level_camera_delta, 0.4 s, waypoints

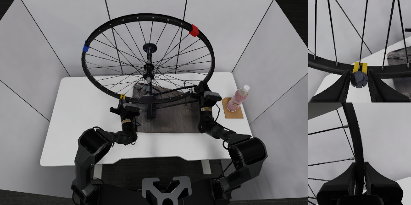R 242 748 536, 2 -13 99, 95 30 2, 13. L -166 873 508, -22 13 97, 83 55 11, 28. Camera 1035, 0 87 50, 100 0 0

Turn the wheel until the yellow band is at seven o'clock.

R499497503501500500495 L499500515501501501472
